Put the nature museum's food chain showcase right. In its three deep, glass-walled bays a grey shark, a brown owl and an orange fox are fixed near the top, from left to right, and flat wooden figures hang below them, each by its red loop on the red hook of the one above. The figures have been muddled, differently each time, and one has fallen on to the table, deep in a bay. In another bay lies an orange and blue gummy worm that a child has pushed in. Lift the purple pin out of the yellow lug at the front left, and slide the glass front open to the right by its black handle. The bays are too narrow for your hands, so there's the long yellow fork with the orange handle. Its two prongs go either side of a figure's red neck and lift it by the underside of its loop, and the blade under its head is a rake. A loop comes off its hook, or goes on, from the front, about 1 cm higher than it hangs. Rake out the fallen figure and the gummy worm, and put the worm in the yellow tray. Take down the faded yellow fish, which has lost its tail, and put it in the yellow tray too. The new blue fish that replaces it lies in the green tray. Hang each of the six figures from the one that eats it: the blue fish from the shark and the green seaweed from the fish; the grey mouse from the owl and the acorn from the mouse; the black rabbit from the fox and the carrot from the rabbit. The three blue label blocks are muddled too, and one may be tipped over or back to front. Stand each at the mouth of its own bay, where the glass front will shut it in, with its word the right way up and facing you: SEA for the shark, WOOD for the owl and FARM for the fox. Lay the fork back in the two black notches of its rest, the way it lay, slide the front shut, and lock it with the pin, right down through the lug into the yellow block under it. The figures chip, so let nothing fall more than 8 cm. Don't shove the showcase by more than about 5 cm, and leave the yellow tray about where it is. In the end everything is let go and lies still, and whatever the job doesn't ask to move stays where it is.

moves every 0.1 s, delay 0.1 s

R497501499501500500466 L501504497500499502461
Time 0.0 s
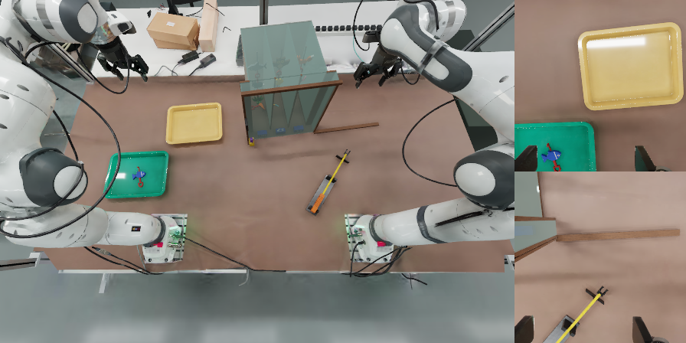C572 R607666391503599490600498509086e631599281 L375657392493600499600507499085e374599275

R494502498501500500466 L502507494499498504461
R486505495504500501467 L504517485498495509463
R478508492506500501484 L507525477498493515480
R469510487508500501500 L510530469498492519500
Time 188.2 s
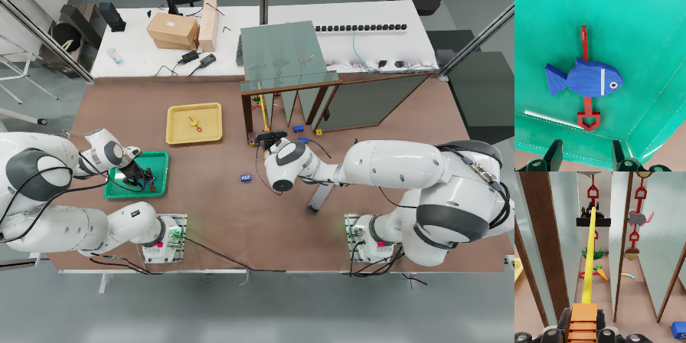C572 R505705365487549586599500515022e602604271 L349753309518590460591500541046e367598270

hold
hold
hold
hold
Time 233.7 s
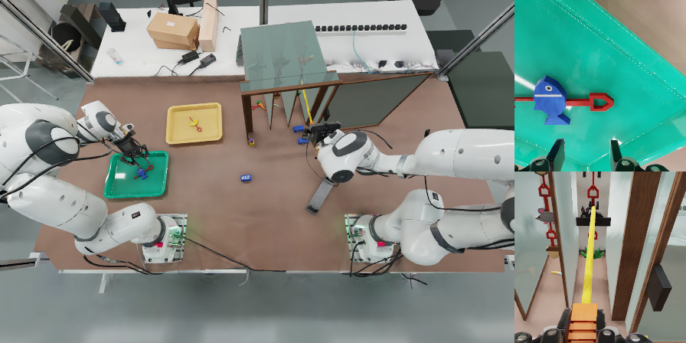C572 R558704371491551586599497513022e639596267 L342749338526583451580510559042e356608293

L500504507496529500500
L500504507496529500500
L501504507496529499500
L501504508496529499500
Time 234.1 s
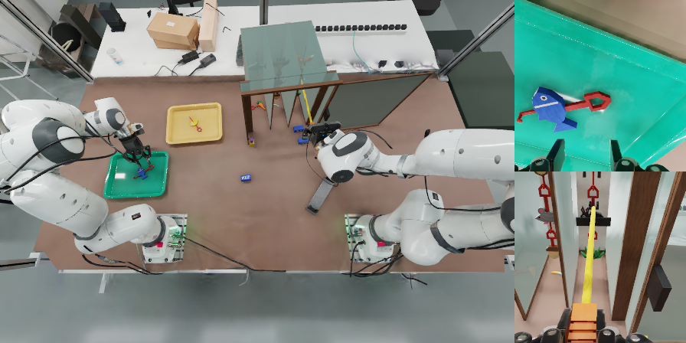C572 R558704371491551586599497513022e639596267 L342750338512582444593510535042e358609296

L501504508496529499500
L500504508496529500500
L501503508496529500500
L501503508496529500500
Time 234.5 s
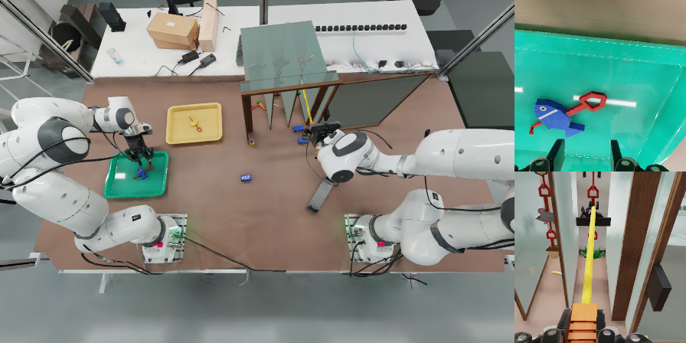C572 R558704371491551586599497513022e639596267 L341750339496580440600508504042e360610298

L502503507496529500500
L502503506496529499500
L502504505496529499500
L503504504497529499500
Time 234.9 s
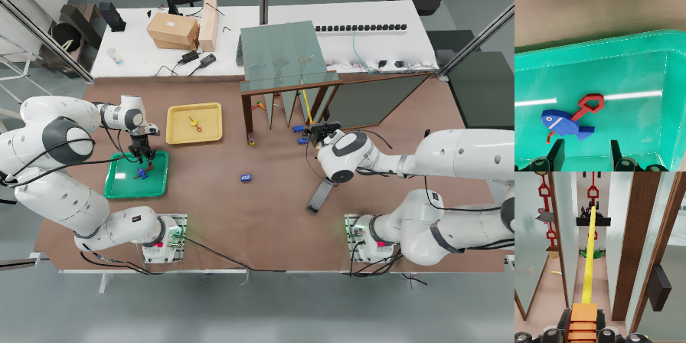C572 R558704371491551586599497513022e639596267 L341749340481578440597505476042e363610299

L503504505498529499500
L504504505499530499500
L504503506499530499500
L504501505500530499500
